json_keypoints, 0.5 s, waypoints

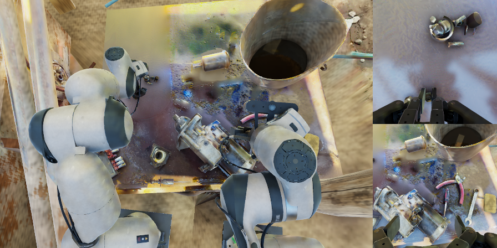R 343 -150 388, 44 1 -90, 1 -100 0, 89. L 587 332 13, 0 0 -100, -17 -99 0, 15. Camera 94 3 1139, 32 6 -95, 11 -99 -3
{"right": {"points": [290.5, -151.2, 496.3, 342.2, -96.2, 388.4, 343.8, -204.8, 388.5]}, "left": {"points": [586.5, 332.1, 133.1, 583.8, 314.6, 13.1, 589.8, 349.0, 13.1]}}

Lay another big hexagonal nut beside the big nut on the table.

{"right": {"points": [290.5, -151.2, 496.4, 342.2, -96.2, 388.4, 343.8, -204.8, 388.5]}, "left": {"points": [586.4, 331.6, 133.0, 582.1, 307.9, 13.1, 590.3, 354.8, 13.0]}}
